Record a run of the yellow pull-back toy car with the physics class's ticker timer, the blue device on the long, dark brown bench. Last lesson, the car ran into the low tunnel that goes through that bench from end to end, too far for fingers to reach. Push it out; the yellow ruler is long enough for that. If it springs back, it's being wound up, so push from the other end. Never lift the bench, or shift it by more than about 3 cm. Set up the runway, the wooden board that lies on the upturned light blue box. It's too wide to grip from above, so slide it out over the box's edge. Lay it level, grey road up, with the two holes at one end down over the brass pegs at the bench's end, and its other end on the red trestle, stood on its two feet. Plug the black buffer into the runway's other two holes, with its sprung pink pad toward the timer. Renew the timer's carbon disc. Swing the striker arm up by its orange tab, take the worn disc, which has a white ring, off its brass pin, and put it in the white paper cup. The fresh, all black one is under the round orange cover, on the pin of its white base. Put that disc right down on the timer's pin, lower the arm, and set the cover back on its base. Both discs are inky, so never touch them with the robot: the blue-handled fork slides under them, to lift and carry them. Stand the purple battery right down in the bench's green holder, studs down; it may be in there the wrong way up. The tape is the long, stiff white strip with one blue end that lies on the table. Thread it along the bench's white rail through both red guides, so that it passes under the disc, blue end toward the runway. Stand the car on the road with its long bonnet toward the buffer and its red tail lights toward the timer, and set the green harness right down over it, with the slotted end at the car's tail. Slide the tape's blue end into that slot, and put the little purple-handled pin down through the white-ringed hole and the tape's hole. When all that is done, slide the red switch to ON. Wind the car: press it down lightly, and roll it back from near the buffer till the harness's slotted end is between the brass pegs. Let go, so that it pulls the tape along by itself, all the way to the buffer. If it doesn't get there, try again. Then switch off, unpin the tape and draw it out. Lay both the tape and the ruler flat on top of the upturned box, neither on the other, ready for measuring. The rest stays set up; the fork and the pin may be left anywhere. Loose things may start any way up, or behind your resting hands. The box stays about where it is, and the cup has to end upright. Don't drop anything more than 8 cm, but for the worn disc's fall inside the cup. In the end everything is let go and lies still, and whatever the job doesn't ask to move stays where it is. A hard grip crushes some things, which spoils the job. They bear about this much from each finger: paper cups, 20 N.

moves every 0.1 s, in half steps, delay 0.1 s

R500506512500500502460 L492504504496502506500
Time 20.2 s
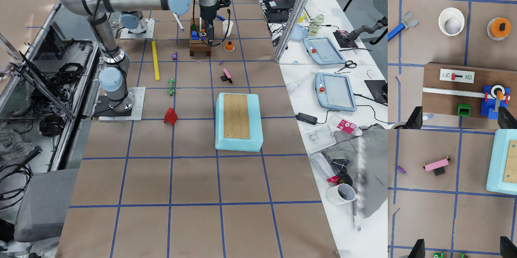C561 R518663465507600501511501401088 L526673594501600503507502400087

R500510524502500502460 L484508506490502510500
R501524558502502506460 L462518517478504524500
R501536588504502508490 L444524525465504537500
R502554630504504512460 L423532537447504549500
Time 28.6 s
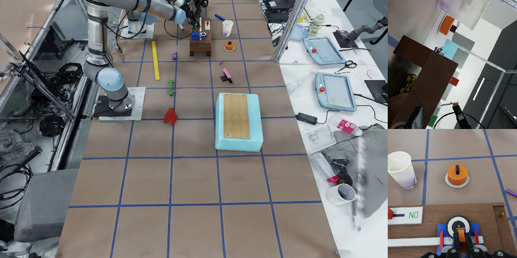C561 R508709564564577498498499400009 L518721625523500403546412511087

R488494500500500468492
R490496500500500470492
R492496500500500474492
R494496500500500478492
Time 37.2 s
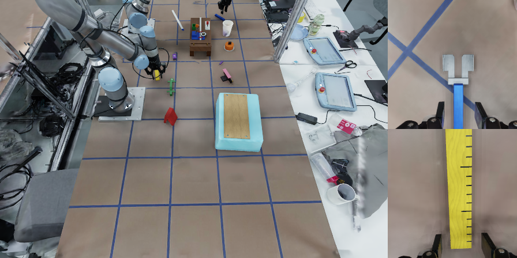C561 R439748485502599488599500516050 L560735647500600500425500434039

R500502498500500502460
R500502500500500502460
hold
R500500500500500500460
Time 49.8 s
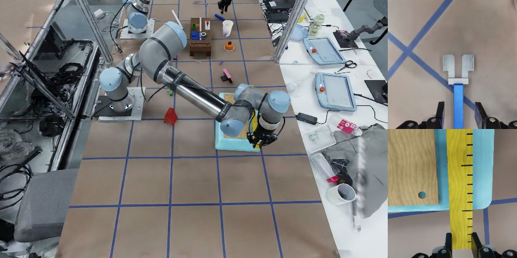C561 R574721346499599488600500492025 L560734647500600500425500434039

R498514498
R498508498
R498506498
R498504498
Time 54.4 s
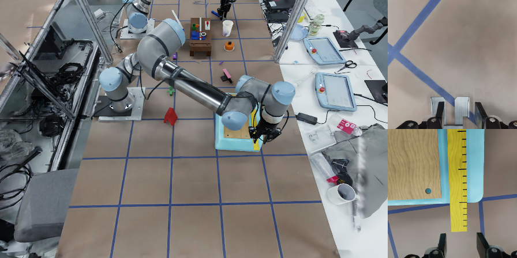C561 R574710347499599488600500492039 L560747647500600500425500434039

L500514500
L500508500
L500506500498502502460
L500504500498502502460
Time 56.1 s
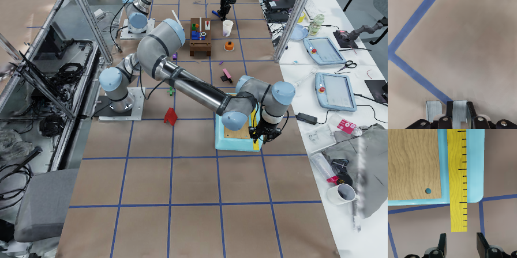C561 R574711347499599488600500492039 L560750647500600500424499435019

L500498500500500500505
L498488502500500500513
L498480504500500500515
L494464514500498500515
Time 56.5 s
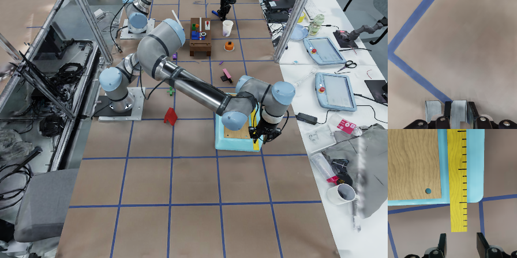C561 R574711347499599488600500492039 L559750647499600499424499435024

L490450524500498498515
L483442544
L477440558500496498500
L471448564
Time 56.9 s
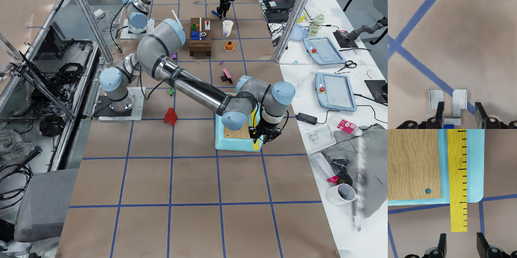C561 R574711347499599488600500492039 L558745649499600499425499434039

L469458566
L475470554
L481480542
L488488526
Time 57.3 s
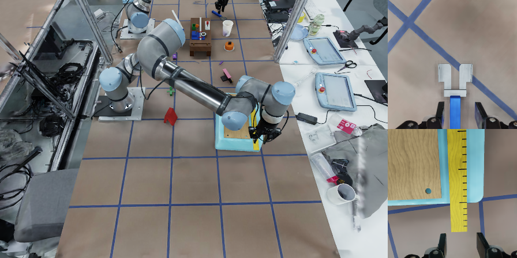C561 R574711347499599488600500492039 L555740657500600499426499433039

L492492516
L496494508
L498496504
L500496502
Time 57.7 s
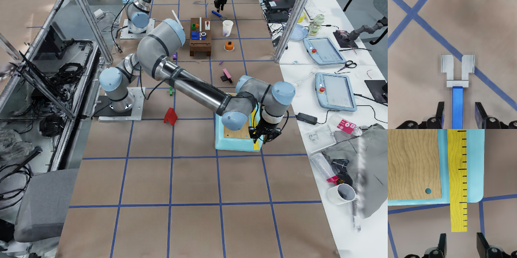C561 R574711347499599488600500492039 L554739659500600499426499433039

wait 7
L500506500
L500510500
L502524500
L502538500
L500552500
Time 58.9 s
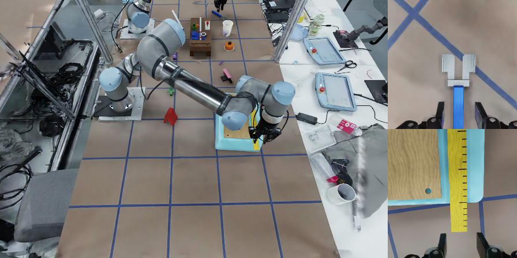C561 R574711347499599488600500492039 L554739660500600499426500433039

L500560498502502500500
L500558498
L500554498
L500542498
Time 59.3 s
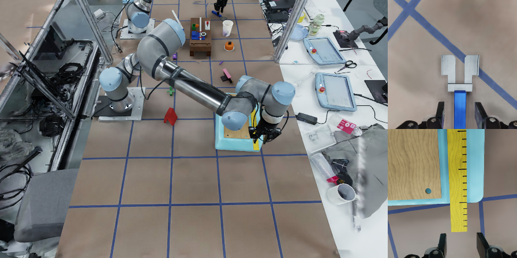C561 R574711347499599488600500492039 L554745660500600500426500433039

L500530498
L500520498
L498514498
L498510498500500502460
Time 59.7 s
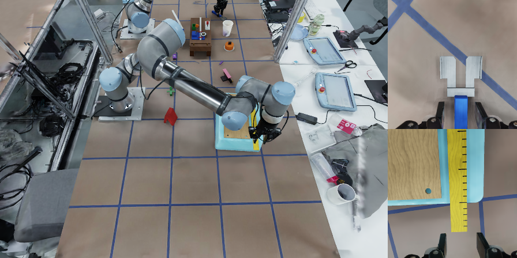C561 R574711347499599488600500492039 L554748660500600500425501434039

L498508500500500502460
L500504500500500502460
hold
L500498500500500500478
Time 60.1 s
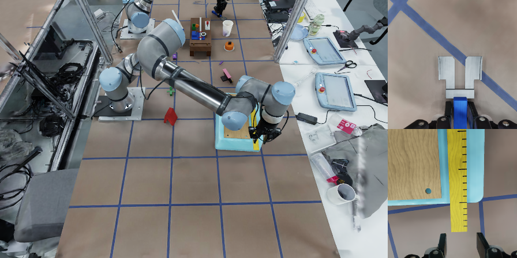C561 R574711347499599488600500492039 L554750660500600500425500434020

L500498500500500500483
L500498500500500500483
L500498500500500500483
R498500512498496500500 L500492500
R498500526498494500500 L500486500
R495498562498484500500 L500474500
R495496596498478500500 L502462500
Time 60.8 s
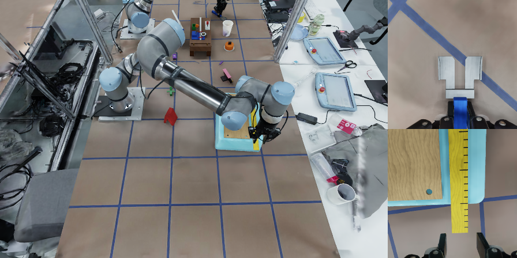C561 R573711348499599488600500493039 L554749660499600500425499434017

R492494640498468500500 L502456502
R491494676498460498500 L502454500
R489494702498454498500 L502462502
R487494718496450498500 L502470500
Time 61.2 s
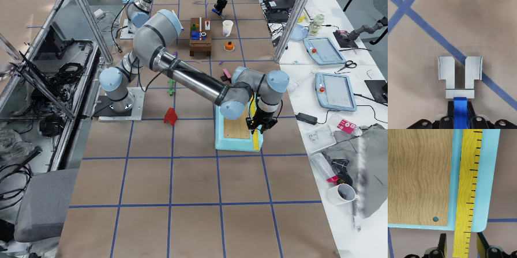C561 R573711363501599487600500505039 L554745659499600500425499434017

R485494728496448498500 L502480502
R485494732496446498500 L502486502
R485494732496446498500 L502492500
R485494734496446498500 L502494500
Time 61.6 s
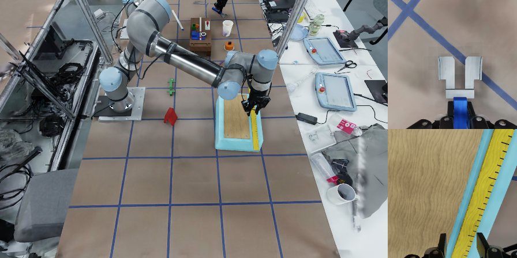C561 R571710390504599486597499526039 L554743659499600500425499434017

R485494734496446496500 L502496500
R485494734498448496500 L502496500
R485494734498448496500
R485494734498448496500
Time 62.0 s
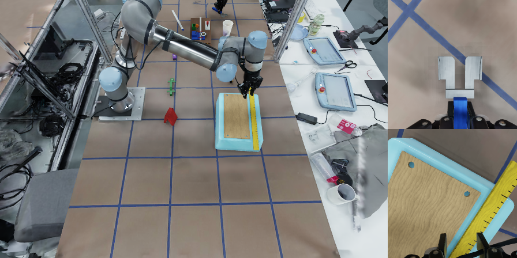C561 R570709417508599486589499546039 L554742659499600500425500434017

R485500734496448496500
R483504734496448496500
R483512734496448496500
R483520732496448498500
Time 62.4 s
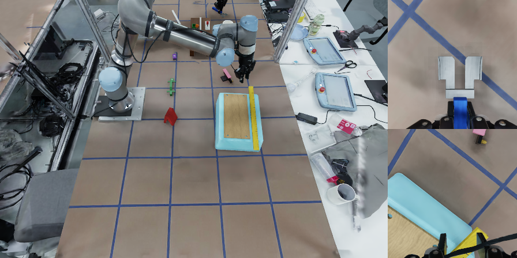C561 R568709445513598488577498564039 L554742659500600500425500434017

R485526732496448498500
R485534732496448498500
R485538732496448498500
R485538734498448496500
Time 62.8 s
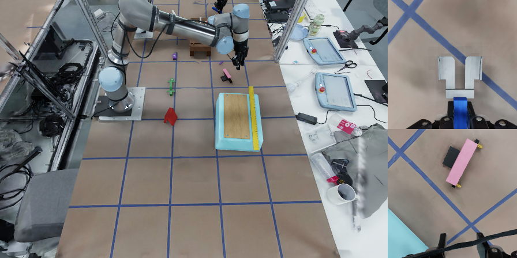C561 R567712473516598489561499579039 L554742660500600500425500434017

R485538734498448496500
R483538734498450496500
R483538732498450496500
R483538732496450496500
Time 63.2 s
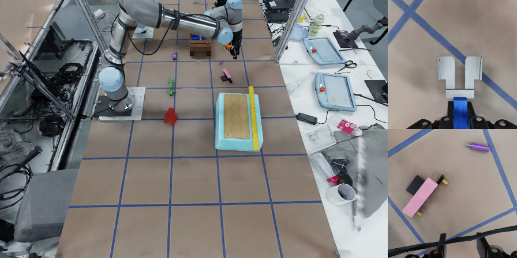C561 R565716501520598492543499590039 L554742660500600500425500434017

R483540732496450496500
R483540734496450494500
R483538728498452494500
R483538722498452496500
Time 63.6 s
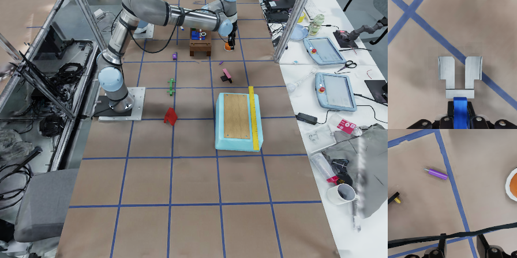C561 R563721528523597495524499597039 L554742660500600500425500434017

R485532692498458496500
R486530666498464496500
R488522622498474498500
R491516584498482498500
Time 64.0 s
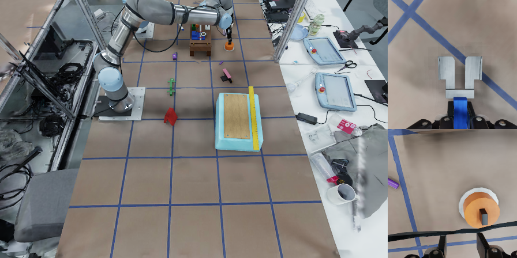C561 R562725552525597499506500600039 L554742660500600500425500434017

R495510552500490500500
R496508528500494500500
R496506516
R498504508
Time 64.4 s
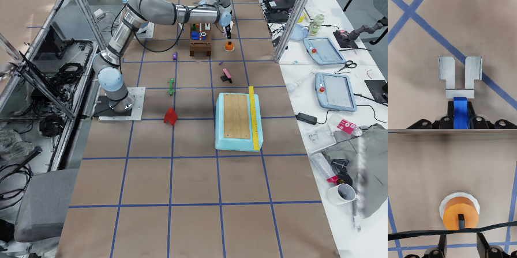C561 R561726559526597500501500600039 L554742660500600500425500434017

R498504506
R498502504
R498502504
hold
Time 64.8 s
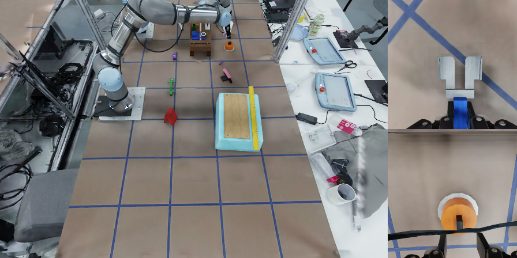C561 R561726560526597500500500600039 L554742659500600500425500434017

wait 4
R502506498
R504510498
R508524498
R512536498
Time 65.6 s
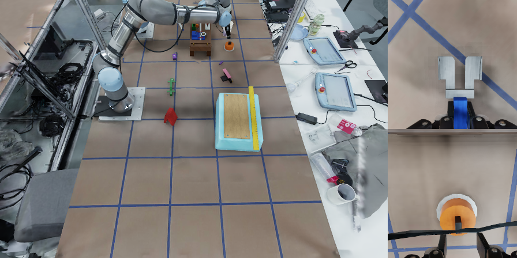C561 R561727560526597500500500600039 L554742659500600500425500434017

R516550498500498500500
R522562498
R522564498
R522564498
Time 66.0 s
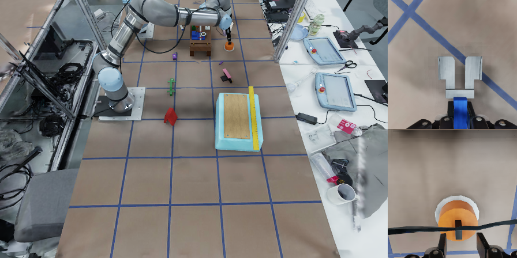C561 R563732561526597500499500600039 L554742659500600500425500434017

R518552498
R514542496
R510528496
R508518496
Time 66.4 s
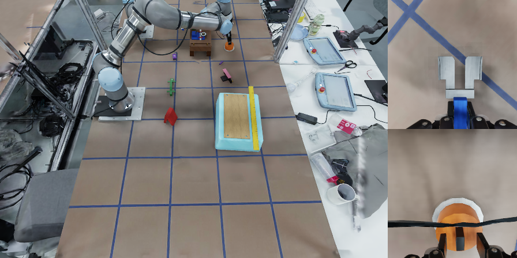C561 R564739561526597500499500600039 L554742659500600500425500434017

R506510498
R504506498
R504504498500500500461
R504502498500500500461
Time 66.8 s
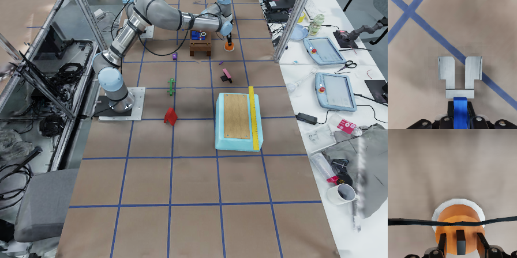C561 R565740561526597500499500600039 L554742659500600500425500434017

R502502498500500500461
hold
R500500498500500500472
R500500498500500500486
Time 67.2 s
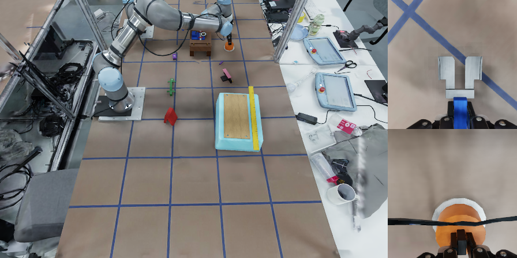C561 R565741560526597500499500600012 L554742659500600500425500434017

R500500500500500500490
R498500500500500500490
R498500500500500500490
R498496500 L498490492500506500490
R498494500 L498480484500512500490
R498486500 L493452460500528500490
R498478500 L491426438500544500490
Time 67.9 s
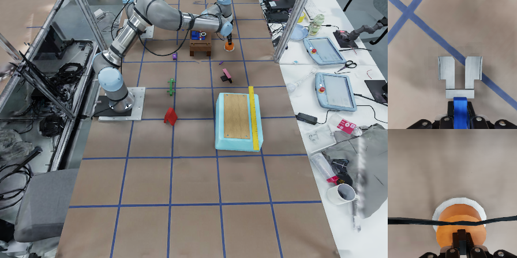C561 R565741560526597500499500600010 L554741659499600500424500435017

R500466500 L487400408500564500490
R502452502 L484380384500580500490
R500436494 L482384362500594500490
R498424488 L480394346500604500490
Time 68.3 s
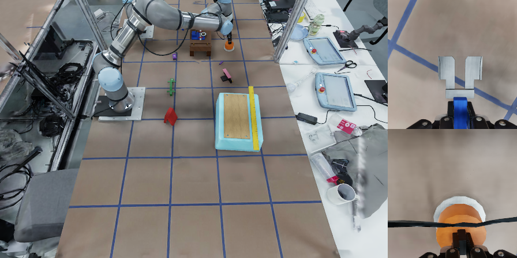C561 R565738560525597500499500600010 L553731649500600500411500455017

R487416458 L478418336500612500490
R481410432 L475440328500618500490
R466416388 L475460324500622500490
R456422355 L475472322500624500490
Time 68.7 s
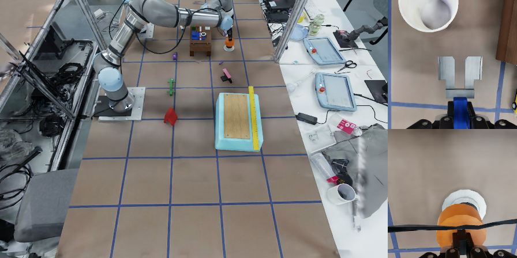C561 R564729556526597500499500600010 L551720630500600500400500498017

R447430325 L475478320500624500490
R441436305 L475482320500624500490
R437440295 L475484320500624500490
R435442289 L475488320500624500490
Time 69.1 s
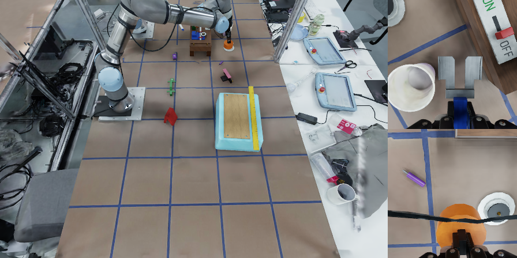C561 R558721536525597500499500600010 L548718609500600500412500548017

R435442287 L475496320500624500490
R435444285 L475502320500624500490
R439448303 L475512326500620500490
R445452319 L478522332500616500490
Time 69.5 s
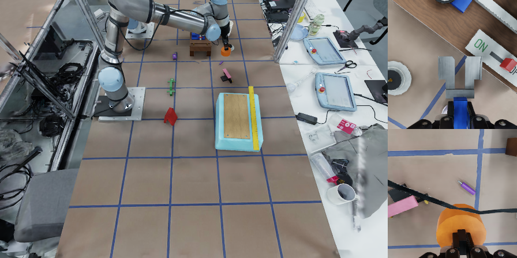C561 R551714511525597500499500600010 L545717587500600500448500585017

R456462355 L480526354500600500490
R464468387 L484528376500584500490
R477478424 L489522410500560500490
R485486454 L493516440500542500490
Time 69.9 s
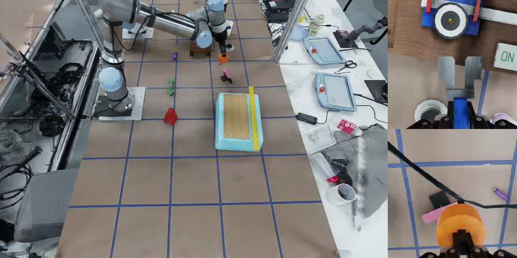C561 R545710492525597500499500600010 L543720569500600500488500599017

R494490476 L495510464500524500490
R498494488 L498504480500514500490
R500494496 L500502490500506500490
R500496498 L500500494
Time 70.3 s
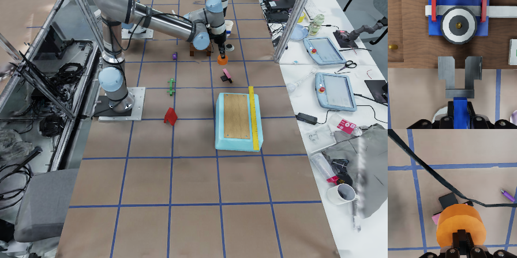C561 R544709488526597500499500600010 L542721564500600500501500600017

hold
hold
hold
hold
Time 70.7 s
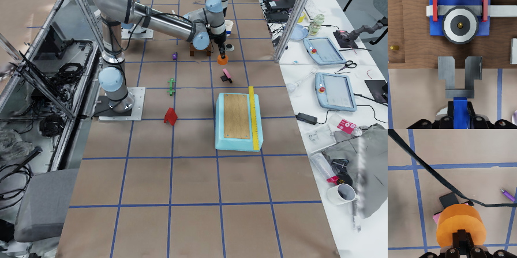C561 R544708487526597501499500600010 L542721563500600500502500600017

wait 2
L500504502
L498506502
L496510502
L494514502
L488518502
L486520502
L480516502
L478512502
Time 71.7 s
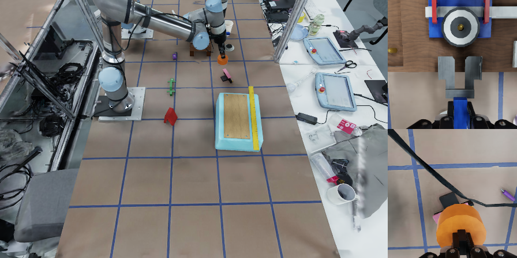C561 R544708487526597501499500600010 L541723563500600500502500600017

L474504500
L472500500
L468498500
L466498500
